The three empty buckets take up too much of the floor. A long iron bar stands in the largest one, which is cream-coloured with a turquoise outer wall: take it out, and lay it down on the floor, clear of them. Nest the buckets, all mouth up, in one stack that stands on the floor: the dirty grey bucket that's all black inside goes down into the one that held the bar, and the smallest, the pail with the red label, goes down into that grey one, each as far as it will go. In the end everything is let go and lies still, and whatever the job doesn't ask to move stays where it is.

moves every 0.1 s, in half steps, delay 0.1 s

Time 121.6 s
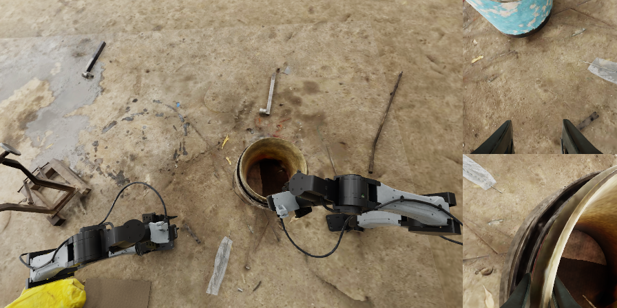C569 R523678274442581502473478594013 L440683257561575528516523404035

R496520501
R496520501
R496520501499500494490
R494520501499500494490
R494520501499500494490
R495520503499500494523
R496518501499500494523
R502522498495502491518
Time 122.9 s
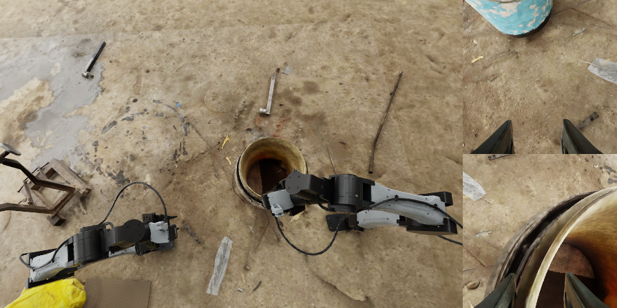C569 R518677276437577505474473593035 L440683257561575528516523404035

R560448489493502483500
R564416492494502489500
R572404491495502493500
R579408488497500495500
R577434483495498495500
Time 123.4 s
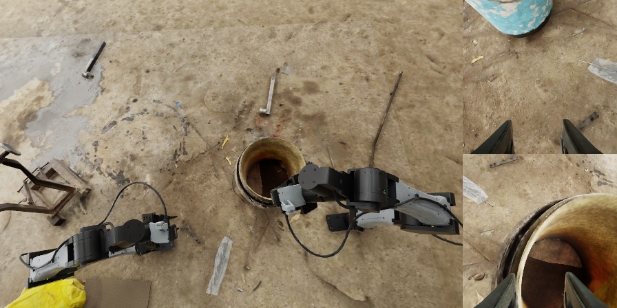C569 R523661276435576506476473593035 L440683257561575528516523404035

R569454484495498495500
R553486486494498489500
R539502486494498489500
R528514488494496487500
R522516489496496487500
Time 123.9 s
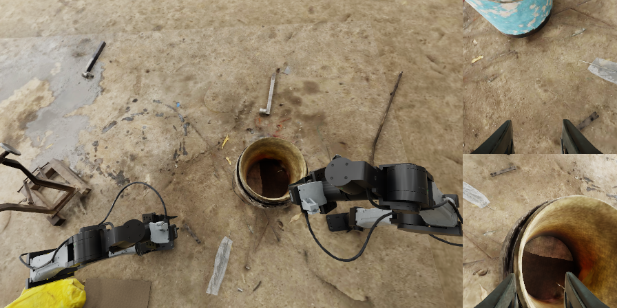C569 R530651276433574506478472593035 L440683257561575528516523404035

R520514489496496489500
R518510489495498491500
R518504491497498495500
R513500494
R509498497
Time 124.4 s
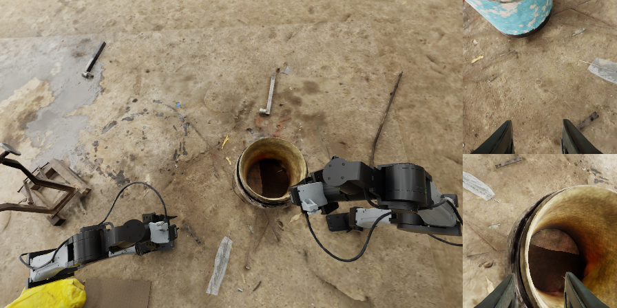C569 R532653275436577505476475594035 L440683257561575528516523404035

R507496497
R504494499
R502494498
R502494500
R502494500
R502496500
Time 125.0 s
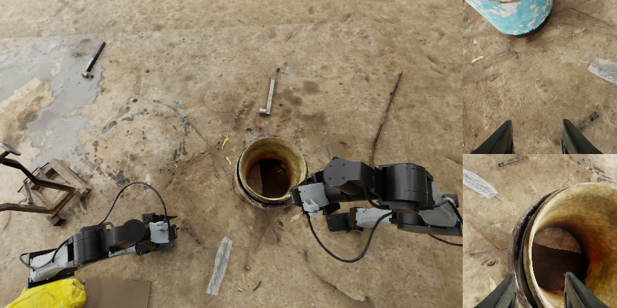C569 R533653275437577504476476594035 L440683257561575528516523404035

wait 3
R496500501
R496502501
R498500502
R497502504
R497502504
R496502501
hold
hold
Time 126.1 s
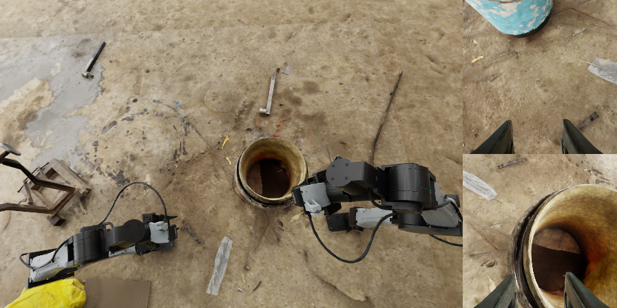C569 R533652274436577504476475594035 L440683257561575528516523404035

hold
hold
hold
hold
hold
hold
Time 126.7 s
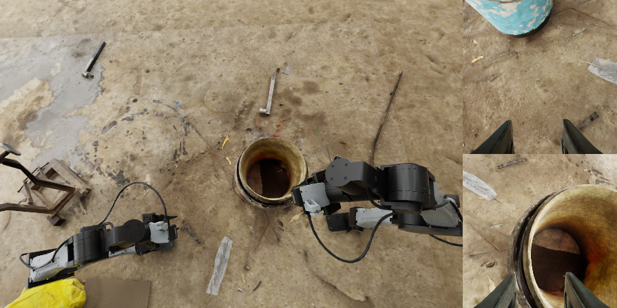C569 R533652275436577504476475594035 L440683257561575528516523404035

hold
hold
hold
hold
hold
